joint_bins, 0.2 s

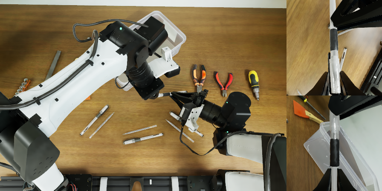R joints -2 86 9 61 -60 -63, 272 -108 140, 50 86 -14, 62 -24 75, 9. L joints -40 108 97 -72 21 16, 259 -38 182, -13 -35 -93, -82 -49 30, 13. Camera 39 -1 747, 36 -1 -93, 1 -100 1

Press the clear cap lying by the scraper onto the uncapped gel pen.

128 128 128 128 128 128 0 127 130 129 129 128 127 0
